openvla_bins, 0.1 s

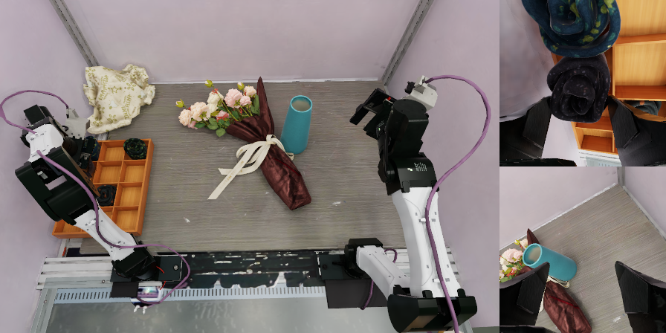R 320 -132 773, 21 -68 70, 90 41 12, 86. L -567 -2 994, -17 19 97, 97 18 13, 67. Camera 953, -1 -49 -87

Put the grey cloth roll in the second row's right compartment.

128 128 128 128 128 128 255 128 127 127 129 128 128 79
